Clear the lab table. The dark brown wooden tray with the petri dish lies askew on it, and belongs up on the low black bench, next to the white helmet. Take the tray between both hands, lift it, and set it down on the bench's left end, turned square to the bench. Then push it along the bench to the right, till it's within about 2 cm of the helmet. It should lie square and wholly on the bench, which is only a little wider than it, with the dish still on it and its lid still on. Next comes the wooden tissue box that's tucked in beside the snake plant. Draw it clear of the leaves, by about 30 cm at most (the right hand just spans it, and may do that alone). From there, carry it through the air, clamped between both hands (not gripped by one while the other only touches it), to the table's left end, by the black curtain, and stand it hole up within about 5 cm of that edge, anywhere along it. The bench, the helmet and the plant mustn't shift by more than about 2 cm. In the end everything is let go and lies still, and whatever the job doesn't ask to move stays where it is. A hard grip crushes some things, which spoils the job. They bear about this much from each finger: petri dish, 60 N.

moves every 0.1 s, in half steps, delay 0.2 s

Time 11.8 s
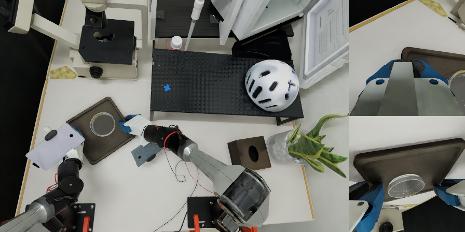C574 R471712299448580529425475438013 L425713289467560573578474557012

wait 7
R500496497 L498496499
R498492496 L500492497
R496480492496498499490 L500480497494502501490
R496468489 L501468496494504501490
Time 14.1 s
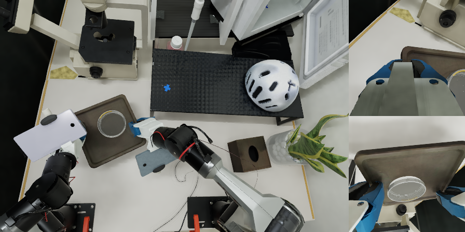C574 R487684291462588529413476457011 L440682291484568571590480539011

R538392533517514511490 L546412555512512497490
R540398537517514511491 L549418557511512496490
R543400539518514512491 L554420561511514496490
R540402540518514512491 L551424558514512496490
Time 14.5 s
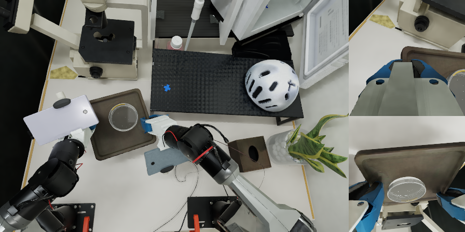C574 R497677293466588532409477466011 L450675298491569572593481530011

R545404543520514513491 L555426562513512493490
R560400550521514512491 L570422569516514490490
R570398556524516509492 L583422569516514487490
R579404561526514503500 L603424569517516482491
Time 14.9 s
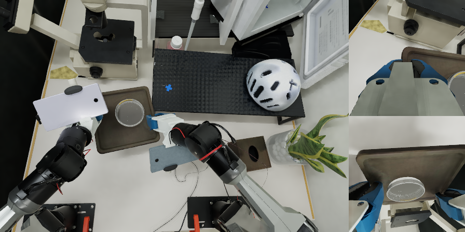C574 R501674295466588533407473474000 L453672304491570570596487525011

R559416552522512507500 L623426567517520478491
R500500500500500500500 L500500500500500500491
R500500500500500500500 L500500500500500500491
R492488501 L507492498
